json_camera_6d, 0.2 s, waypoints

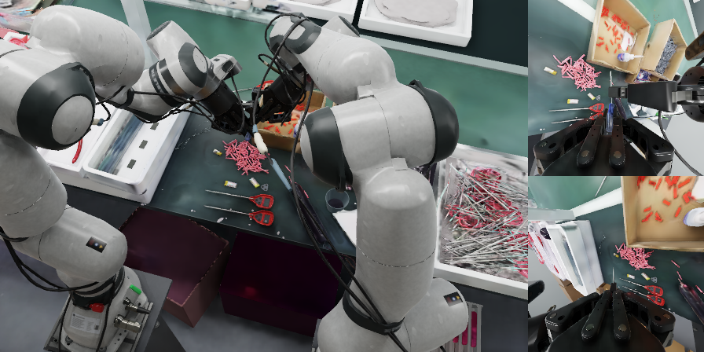R -24 -144 1227, -61 54 58, 78 54 32, 1. L -36 -109 1197, 54 57 61, 84 -32 -45, 15. Camera 1151, 0 -52 -85
{"right": {"position": [-0.024, -0.144, 1.227], "rotation": [0.138, -0.645, 0.751, 0.781, 0.537, 0.318], "gripper": 0.001}, "left": {"position": [-0.036, -0.109, 1.197], "rotation": [0.062, -0.755, 0.652, 0.837, -0.317, -0.446], "gripper": 0.015}}

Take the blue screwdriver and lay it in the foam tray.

{"right": {"position": [-0.024, -0.144, 1.227], "rotation": [0.138, -0.646, 0.751, 0.781, 0.537, 0.318], "gripper": 0.000}, "left": {"position": [-0.038, -0.109, 1.196], "rotation": [0.062, -0.756, 0.652, 0.837, -0.316, -0.446], "gripper": 0.000}}
